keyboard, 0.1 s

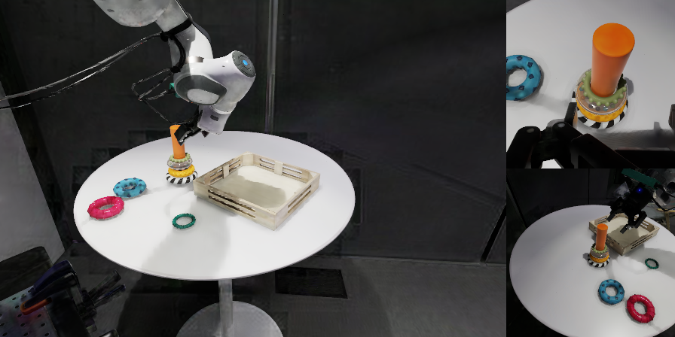R -185 348 853, -49 73 48, 69 -1 72, 87. Camera 510, 1 47 89, 100 -2 0

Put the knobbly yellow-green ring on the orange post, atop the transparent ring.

-
